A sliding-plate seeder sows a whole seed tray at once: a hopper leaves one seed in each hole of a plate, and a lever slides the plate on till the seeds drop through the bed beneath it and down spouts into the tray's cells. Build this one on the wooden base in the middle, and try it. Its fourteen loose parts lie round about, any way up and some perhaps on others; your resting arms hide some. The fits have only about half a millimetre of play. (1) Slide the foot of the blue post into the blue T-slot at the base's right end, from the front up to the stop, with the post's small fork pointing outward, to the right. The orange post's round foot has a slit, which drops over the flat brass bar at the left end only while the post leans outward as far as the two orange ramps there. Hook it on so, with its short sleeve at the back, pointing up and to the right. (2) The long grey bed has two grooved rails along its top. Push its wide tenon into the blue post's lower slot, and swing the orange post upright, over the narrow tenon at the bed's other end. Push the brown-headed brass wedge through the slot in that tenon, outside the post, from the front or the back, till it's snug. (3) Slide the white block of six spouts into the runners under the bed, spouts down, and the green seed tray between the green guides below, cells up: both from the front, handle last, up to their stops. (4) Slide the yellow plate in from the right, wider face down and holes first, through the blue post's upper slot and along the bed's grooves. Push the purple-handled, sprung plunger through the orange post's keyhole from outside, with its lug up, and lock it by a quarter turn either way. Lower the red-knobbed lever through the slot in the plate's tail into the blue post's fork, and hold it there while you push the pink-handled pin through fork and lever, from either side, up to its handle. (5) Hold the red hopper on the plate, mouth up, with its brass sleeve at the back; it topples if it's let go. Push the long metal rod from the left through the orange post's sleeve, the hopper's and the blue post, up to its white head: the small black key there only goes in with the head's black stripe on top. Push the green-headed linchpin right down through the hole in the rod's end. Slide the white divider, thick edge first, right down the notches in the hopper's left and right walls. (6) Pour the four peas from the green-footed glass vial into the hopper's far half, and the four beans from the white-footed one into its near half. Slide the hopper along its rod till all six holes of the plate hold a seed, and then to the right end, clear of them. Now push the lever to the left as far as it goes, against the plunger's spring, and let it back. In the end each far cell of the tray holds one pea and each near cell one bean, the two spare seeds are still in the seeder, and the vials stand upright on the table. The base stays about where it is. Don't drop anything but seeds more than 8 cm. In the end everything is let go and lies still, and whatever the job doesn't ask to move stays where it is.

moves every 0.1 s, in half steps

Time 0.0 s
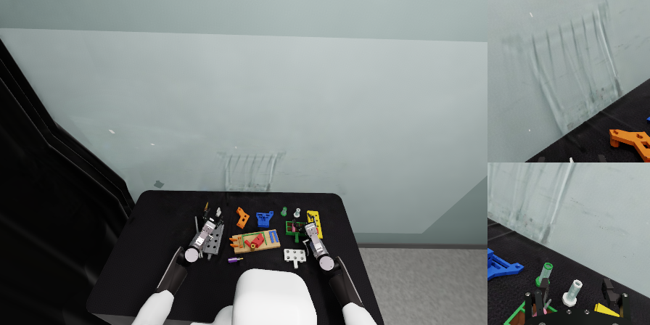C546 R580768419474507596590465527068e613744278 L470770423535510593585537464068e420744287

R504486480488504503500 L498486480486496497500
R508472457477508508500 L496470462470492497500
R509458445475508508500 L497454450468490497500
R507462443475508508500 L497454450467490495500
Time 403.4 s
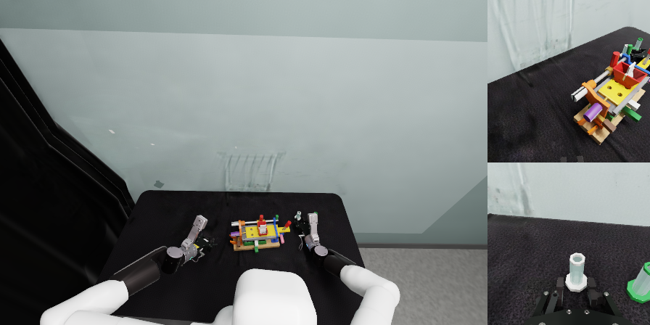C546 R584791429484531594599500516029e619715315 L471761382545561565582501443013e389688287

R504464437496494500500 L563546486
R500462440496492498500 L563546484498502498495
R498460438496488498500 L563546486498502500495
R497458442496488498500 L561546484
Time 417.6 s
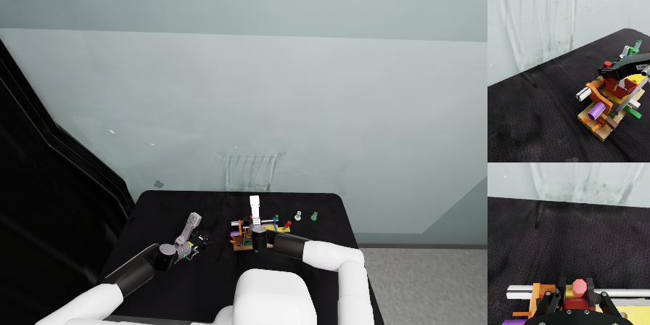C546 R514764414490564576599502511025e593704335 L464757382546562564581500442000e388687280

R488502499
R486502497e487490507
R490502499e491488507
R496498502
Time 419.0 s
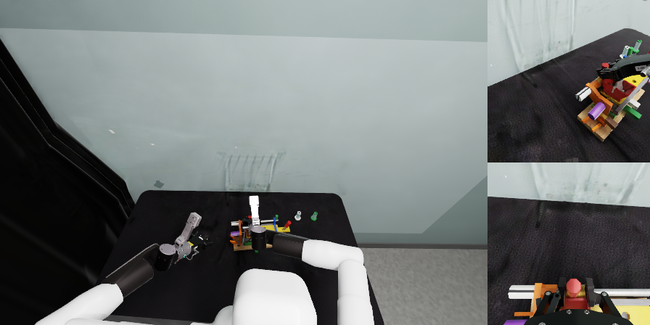C546 R514764414490565576599502511025e593702335 L464757382546562564581500442000e388687280

R530500503
R520500502
R520502502
R518502500
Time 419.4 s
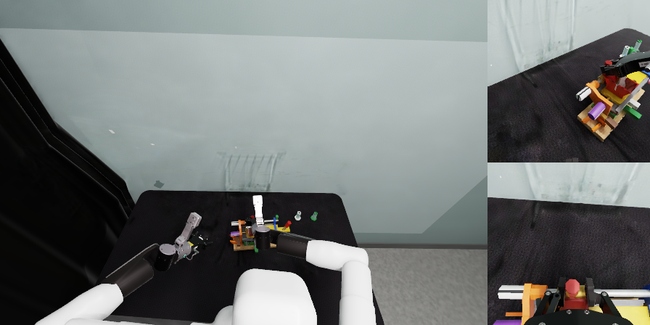C546 R518764414490564576599502511025e596702334 L464757382546562564581500442000e388687280

R522502502
R514500501
R514500501
R514500501
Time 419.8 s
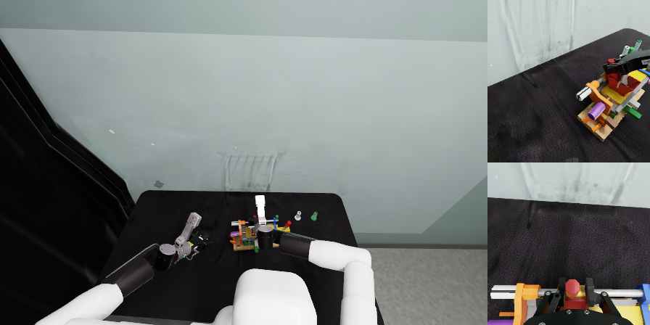C546 R521764414490564576599502511025e598702334 L464757382546562564581500442000e388687280

R518500502
R514500501
R508502499
R504502500e500490502
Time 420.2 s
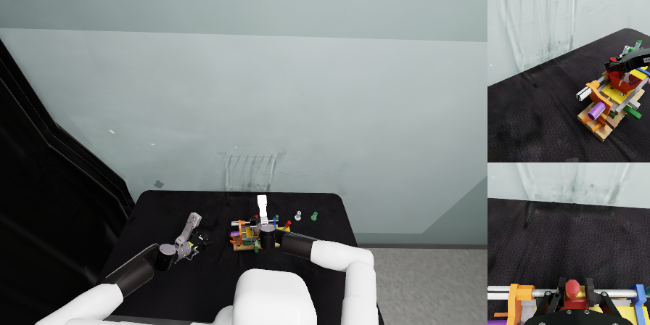C546 R522765415490565576599502511025e600701333 L464757382546562564581500442000e388687280

Re500490502
hold
hold
hold
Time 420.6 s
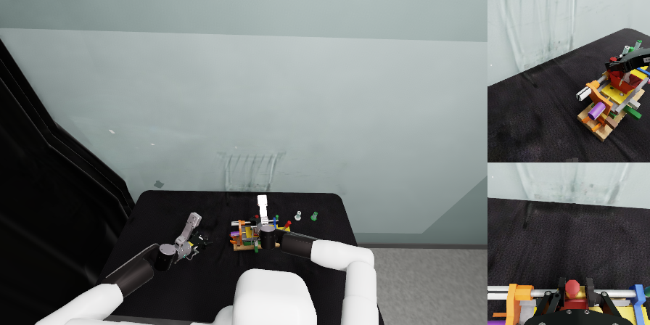C546 R523765415490564576599502511025e600700333 L464757382546562564581500442000e388687280

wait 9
R512500501
R522500502
R520500502
R516500502
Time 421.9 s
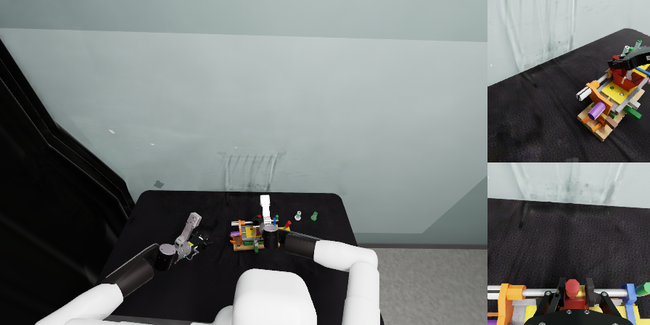C546 R526765415490564576599502511025e602700332 L464757382546562564581500442000e388687280

R516500500
R520502502
R514502501
R512502501
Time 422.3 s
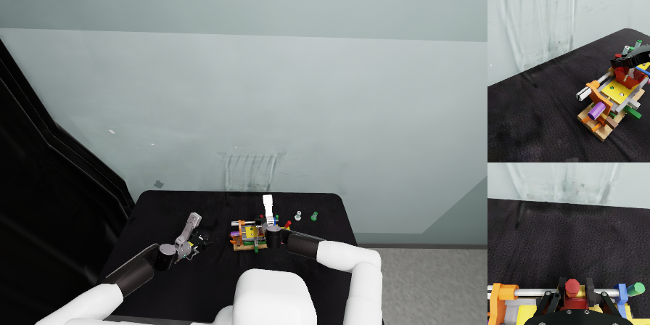C546 R529765415490564576599502511025e604699331 L464757382546562564581500442000e388687280

R512502501
R516502502
R512502501
R508500501
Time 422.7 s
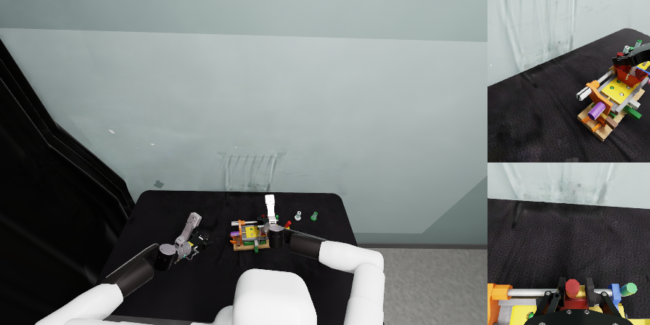C546 R531765416490564576599502511025e606699331 L464757382546562564581500442000e388687280

hold
hold
hold
hold
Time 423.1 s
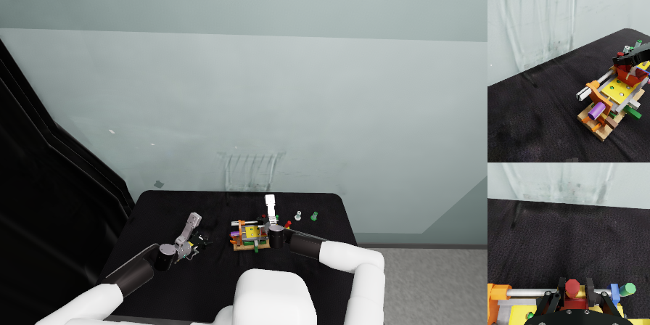C546 R531765416490564576599502511025e606699331 L464757382546562564581500442000e388687280

hold
hold
hold
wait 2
R510500501
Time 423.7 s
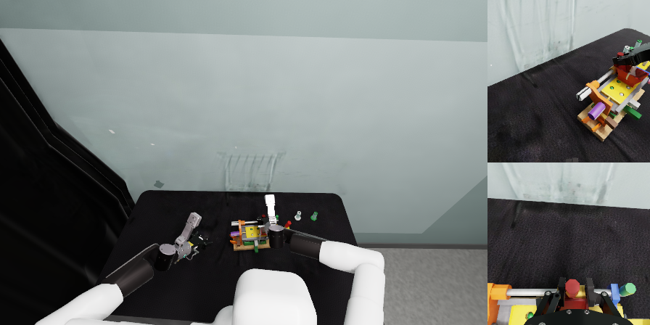C546 R531765416490565576599502511025e606699330 L464757382546562564581500442000e388687280

R522500502
R520500502
R518502502
R514500501
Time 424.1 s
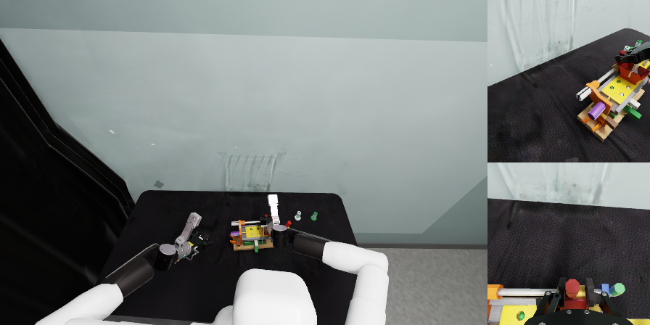C546 R535765416490565576599502511025e609698329 L464757382546562564581500442000e388687280

R518500502
R512500501
R512500501
R512500501
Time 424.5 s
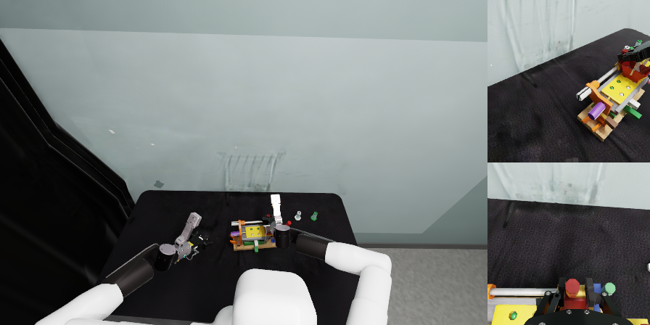C546 R538765416490565576599502511025e611698328 L464757382546562564581500442000e388687280

R516500502
R512500501
R506500501
hold
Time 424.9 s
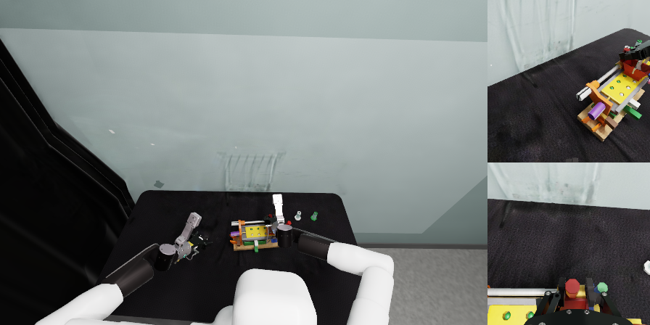C546 R540765416490565576599502511025e612697328 L464757382546562564581500442000e388687280

hold
hold
hold
hold
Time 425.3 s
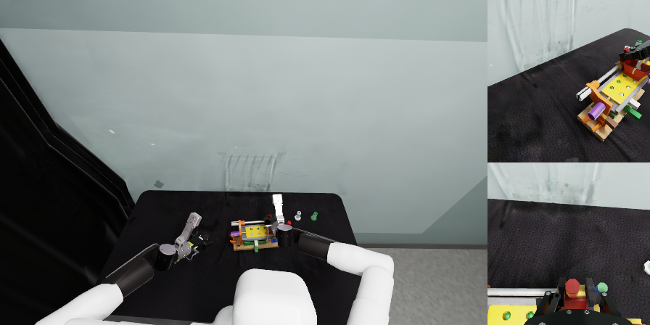C546 R540765416490565576599502511025e612697328 L464757382546562564581500442000e388687280

hold
hold
hold
R501490488
R502480476
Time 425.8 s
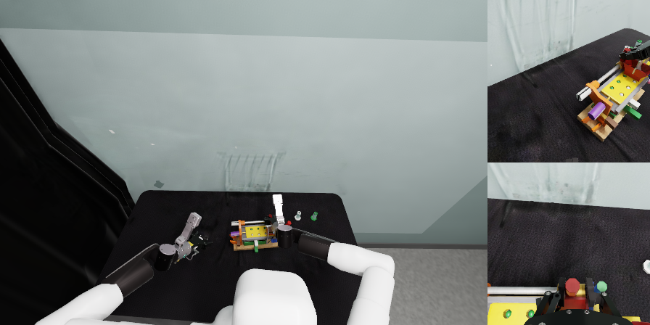C546 R540764415491565576599501511025e613697327 L464757382546562564581500442000e388687280

R505468465500498500500
R509460463502496502500
R521456470504482504500
R534456479506468503500
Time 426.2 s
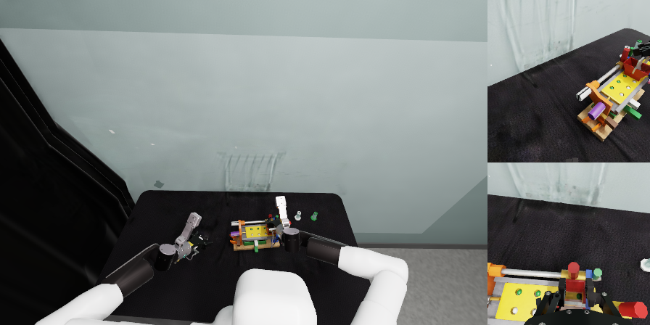C546 R541757409482563575598503522025e621693321 L464757382546562564581500442000e388687280

R560466492508468503493
R566478498508468503493
R570492499506470503491
R574496501506470503495
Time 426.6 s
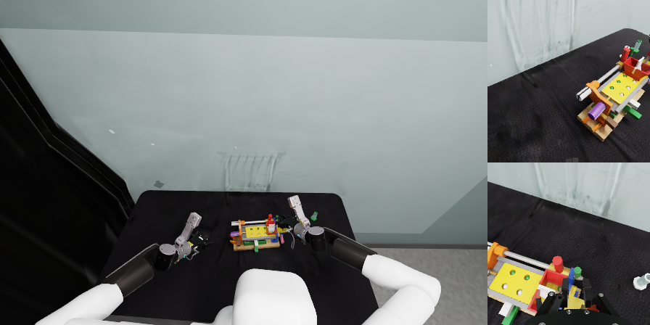C546 R552752408460558571589504546016e633688308 L464757382546562564581500442000e388687280

R575506503506470503493
R575512505508470503495
R567526504508470503495e514514475
R558536503506472501500
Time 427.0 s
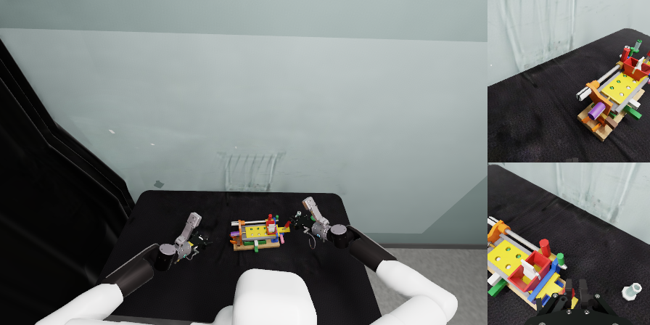C546 R564755408442552563575502567007e637688301 L464757382546562564581500442000e388687280

R538532500502484502500
R524530502502486502494
R508532497502482502494
R512536501502486502500
